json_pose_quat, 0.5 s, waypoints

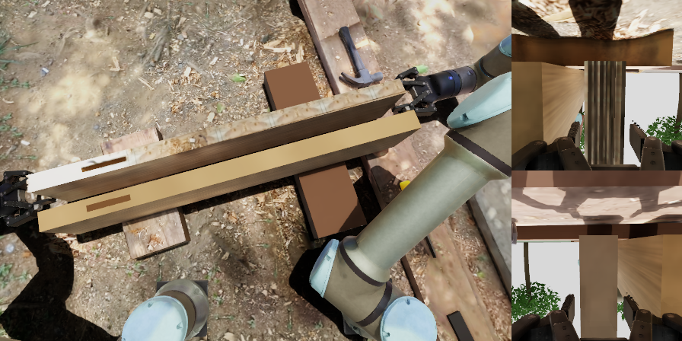R 541 -325 139, -26 96 1, -96 -26 1, 56. L 303 569 140, 25 -97 1, 97 25 -1, 56. Camera 168 47 858, 24 0 -97, -1 -100 0
{"right": {"position": [0.541, -0.325, 0.139], "rotation": [0.430, -0.556, 0.429, 0.567], "gripper": 0.056}, "left": {"position": [0.303, 0.569, 0.140], "rotation": [0.560, 0.427, 0.560, -0.437], "gripper": 0.056}}

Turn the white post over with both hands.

{"right": {"position": [0.537, -0.311, 0.141], "rotation": [0.430, -0.559, 0.429, 0.565], "gripper": 0.057}, "left": {"position": [0.306, 0.556, 0.140], "rotation": [0.560, 0.428, 0.560, -0.436], "gripper": 0.057}}
